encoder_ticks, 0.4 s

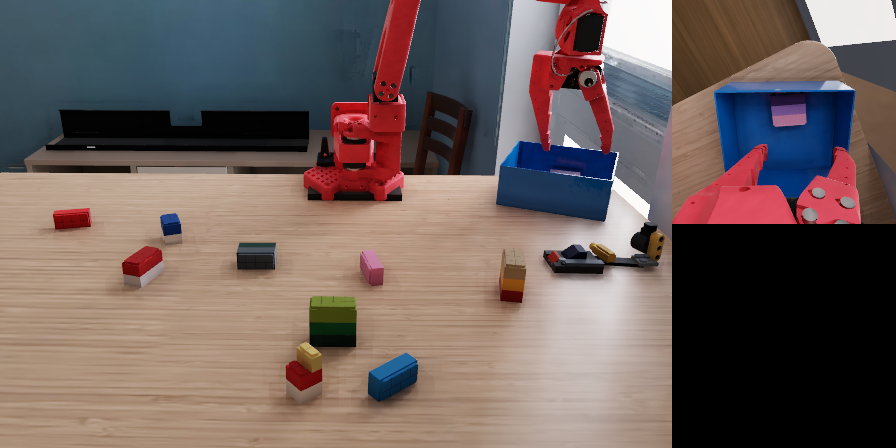R joints -90 12 -6 85 -23, 3 219 62, 0 -1 -100, 43 90 -1, 49. Camera 652 -14 245, -92 -1 -40, -1 100 0
1025,2186,1978,3015,1791,49

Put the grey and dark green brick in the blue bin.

1351,2008,2118,3030,1937,50
